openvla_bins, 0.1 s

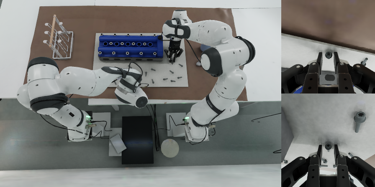R 233 -243 1248, -2 76 65, 99 -9 14, 27. L -83 -74 1196, -27 -36 89, -91 39 -12, 24. Camera 1149, 0 -29 -96

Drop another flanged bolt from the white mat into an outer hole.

128 128 128 128 128 128 79 128 128 129 128 128 128 72
